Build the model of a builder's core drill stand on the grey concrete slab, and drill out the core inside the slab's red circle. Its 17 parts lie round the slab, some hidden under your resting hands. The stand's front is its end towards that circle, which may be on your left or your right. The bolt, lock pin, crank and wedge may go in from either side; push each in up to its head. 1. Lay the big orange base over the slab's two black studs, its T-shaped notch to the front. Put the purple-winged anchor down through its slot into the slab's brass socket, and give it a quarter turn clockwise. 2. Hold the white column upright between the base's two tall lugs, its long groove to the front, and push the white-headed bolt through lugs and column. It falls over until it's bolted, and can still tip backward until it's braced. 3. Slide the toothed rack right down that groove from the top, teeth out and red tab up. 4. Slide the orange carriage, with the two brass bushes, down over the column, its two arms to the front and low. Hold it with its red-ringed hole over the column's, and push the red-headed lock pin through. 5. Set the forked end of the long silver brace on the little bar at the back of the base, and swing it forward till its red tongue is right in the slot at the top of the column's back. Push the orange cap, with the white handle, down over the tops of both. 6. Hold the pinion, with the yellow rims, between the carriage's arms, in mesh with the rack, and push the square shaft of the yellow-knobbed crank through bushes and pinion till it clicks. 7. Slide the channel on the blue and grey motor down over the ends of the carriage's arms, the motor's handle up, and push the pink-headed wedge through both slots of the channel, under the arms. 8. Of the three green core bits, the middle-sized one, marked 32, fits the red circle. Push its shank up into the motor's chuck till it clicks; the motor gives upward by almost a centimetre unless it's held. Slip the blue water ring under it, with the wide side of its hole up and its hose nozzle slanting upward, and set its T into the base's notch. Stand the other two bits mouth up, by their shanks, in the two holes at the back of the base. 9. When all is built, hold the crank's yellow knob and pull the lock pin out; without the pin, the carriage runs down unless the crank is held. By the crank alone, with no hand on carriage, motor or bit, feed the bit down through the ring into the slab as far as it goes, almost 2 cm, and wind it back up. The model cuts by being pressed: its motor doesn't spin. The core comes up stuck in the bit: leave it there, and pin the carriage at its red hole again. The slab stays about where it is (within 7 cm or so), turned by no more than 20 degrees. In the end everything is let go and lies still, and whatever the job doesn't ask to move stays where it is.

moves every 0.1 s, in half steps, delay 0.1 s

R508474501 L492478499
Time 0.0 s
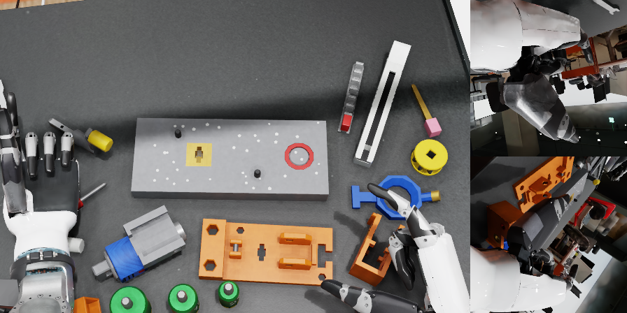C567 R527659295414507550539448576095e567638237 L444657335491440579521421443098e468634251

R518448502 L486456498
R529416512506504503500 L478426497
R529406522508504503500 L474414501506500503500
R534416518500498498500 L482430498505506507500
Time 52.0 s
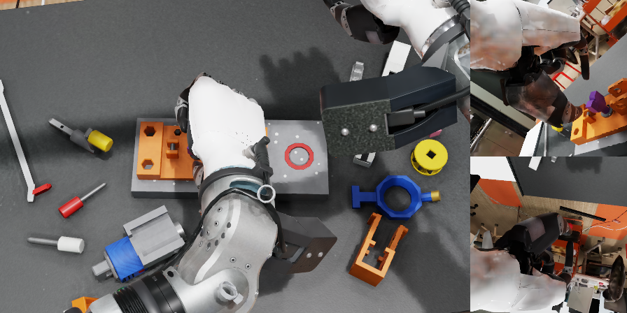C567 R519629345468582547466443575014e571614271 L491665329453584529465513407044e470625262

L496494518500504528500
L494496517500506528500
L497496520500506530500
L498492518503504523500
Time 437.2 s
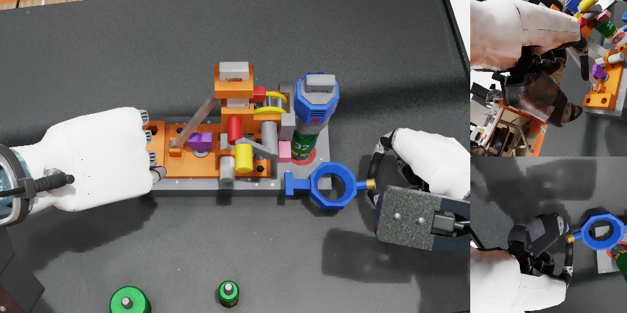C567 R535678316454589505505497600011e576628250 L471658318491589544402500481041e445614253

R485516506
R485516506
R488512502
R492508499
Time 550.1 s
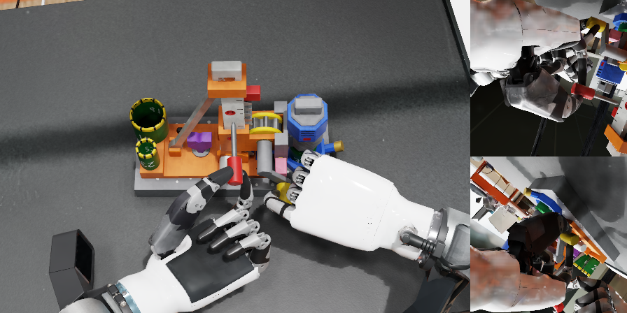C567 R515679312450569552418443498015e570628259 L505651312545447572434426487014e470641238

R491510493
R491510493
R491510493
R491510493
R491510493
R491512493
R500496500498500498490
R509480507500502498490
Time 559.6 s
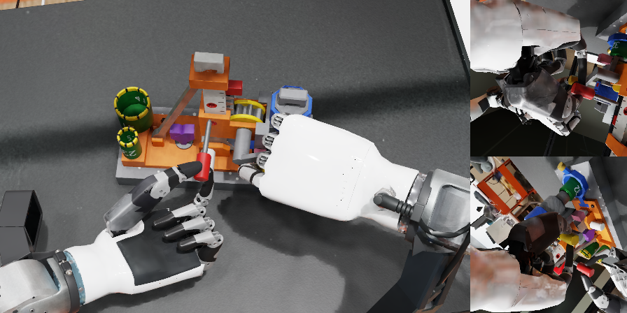C567 R511661312465580549410456507015e578620259 L497654313565460565450413498014e457631248

R497494506
R497494506
R497494506
R497494506
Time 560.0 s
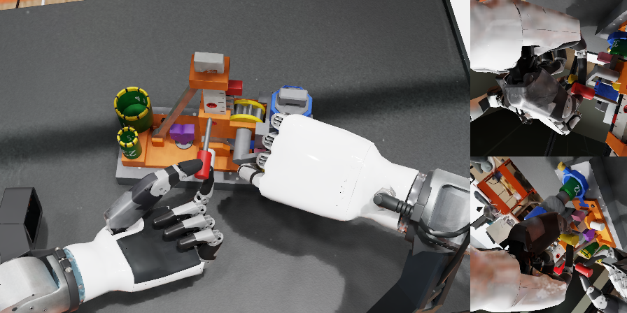C567 R511661312465580549410457507015e578620259 L497653313566460564450413498014e457631249

R497494506
R497494506
R497494506
R497494506
R495490505
R493486505
R491482507
R489480507
R489482507
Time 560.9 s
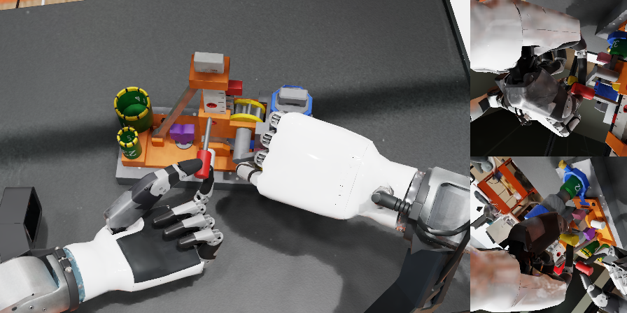C567 R510659312465580549410456507015e578620260 L497653313566460564450413498014e457631249

R491484507
R493490505
R495494505
R499498506
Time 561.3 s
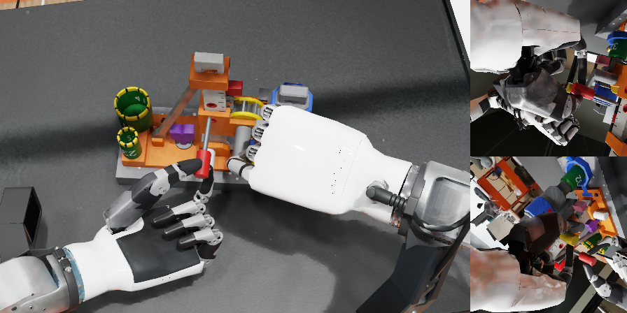C567 R508656312464579549411455506015e577620260 L497653313565460564450413497014e457631249

R501500506
R503502504
R505506505
R507506505
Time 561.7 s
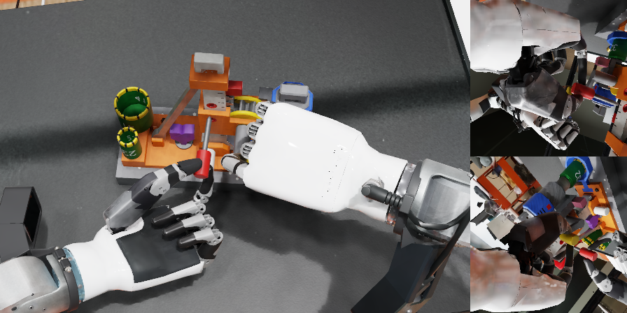C567 R506655312462578550412454506015e577620261 L497653313565460564450413497014e457631249

R509508505
R509508505
R509508505
R510508503
R508508503
R508506503
R508506503
R506506503
R506506503
R506504503
R504504502
R504504502
R504504502
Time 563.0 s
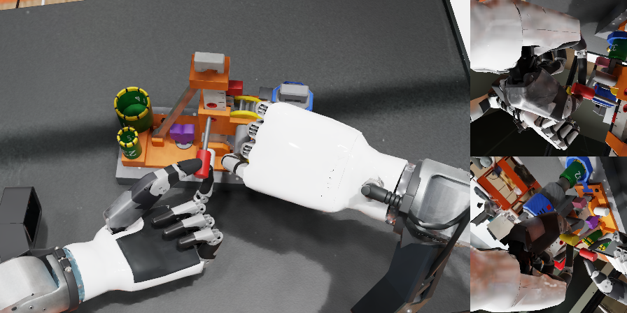C567 R507655312463579549411454506015e577620261 L497653313565460564450413497014e457631249

R504504502
R504504502
R498500504499500504490
R491496507501500510490 L498502500502500502492
R485494506502500516490 L498502502501502504492
R479490507503502521490 L500500502501502506492
R475490507503502521490 L502504500499504506492
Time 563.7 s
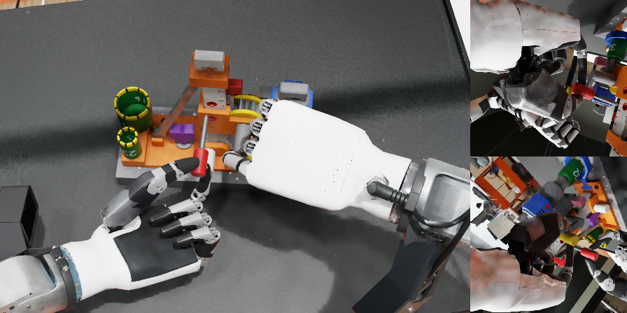C567 R506655312457576549415448506015e576621260 L496653314566461564452413497014e456630249

R471488506503502521490 L504504499499504506492
R471492506503500521490 L502502500
R471494506503500521490 L504506497499504506492
R475500505503500521490 L504506497499504504492
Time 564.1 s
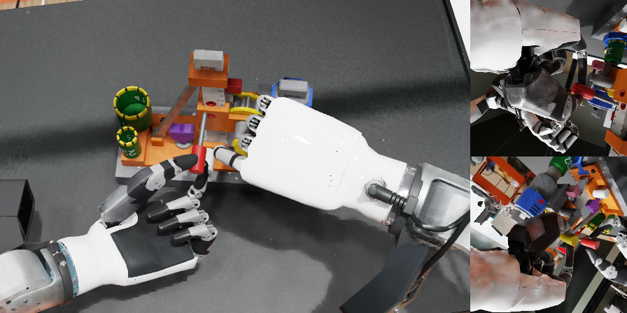C567 R501652313447568550423436505015e574624260 L496653314568462563454411497014e456630250

R479504503504500519490 L504504497
R488506502503502510490 L504504497
R488506500503502508490 L504504497
R488508500501502508490 L502504496
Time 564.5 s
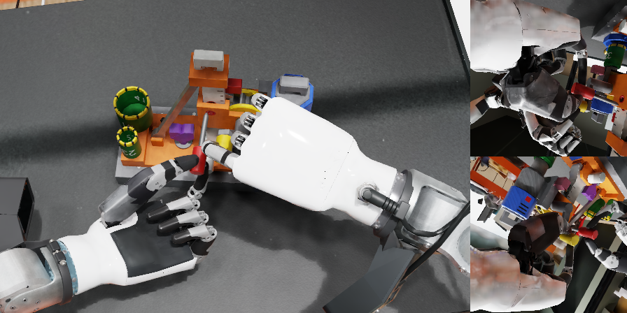C567 R497652314440561551431428504015e571627260 L496653314569463562454411497014e456629250

R486508502501500510490
R488510502501500510490
R488510500501500508490
R490510501501500506490
